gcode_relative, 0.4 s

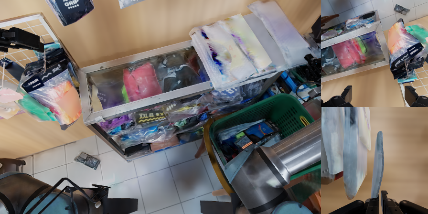R 615 -587 103, 95 32 0, 0 0 100, 8. L 376 357 425, 48 -2 -88, 2 100 -2, 88. Camera 55 -3 776, 43 5 -90, 4 -100 -4

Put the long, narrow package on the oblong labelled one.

T1 G91 G1 X-7.6 Y29.2 Z1.3 A0.0 B0.0 C0.0 S0.0
